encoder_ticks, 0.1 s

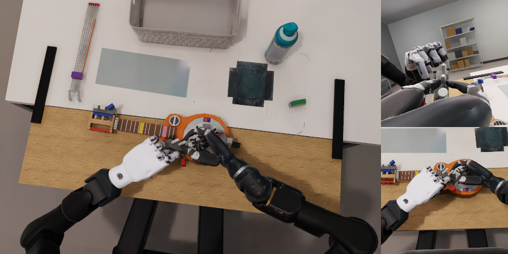R joints -64 -47 86 -12 77 -7 -26, 426 5 192, -11 98 14, 96 14 -23, 6, tips -16 99 166, -15 134 175, -33 104 137, -39 104 115, -53 104 115. L joints -26 27 -33 -23 55 -5 -1, 393 16 184, 21 -74 -64, 27 -59 76, 9, tips 42 113 146, 40 154 144, 50 116 106, 63 116 91, 86 113 82. Camera 297 -33 1038, 20 3 -98, 14 -99 0
1314,1510,3022,1917,2928,1970,1747,6,-16,99,166,-15,134,175,-33,104,137,-39,104,115,-53,104,115,1756,2360,1676,1787,2675,1987,2034,9,42,113,146,40,154,144,50,116,106,63,116,91,86,113,82

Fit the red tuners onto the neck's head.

1314,1510,3023,1917,2927,1971,1747,0,-16,99,166,-15,134,175,-33,104,137,-39,104,115,-53,104,115,1758,2359,1676,1786,2677,1988,2035,0,42,113,146,40,154,144,50,116,106,63,116,91,86,113,82
